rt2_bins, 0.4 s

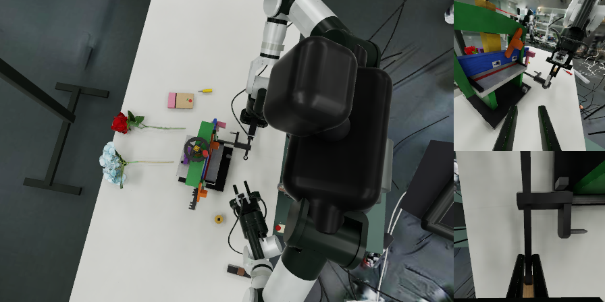R 172 -160 69, 1 30 -96, 100 -1 1, 10. L 168 106 123, 47 -85 -26, -84 -52 17, 30. Camera 198 234 1250, 5 -22 -97, -98 -22 0

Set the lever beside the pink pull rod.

0 132 128 128 128 128 128 255 128 128 128 128 128 128 166
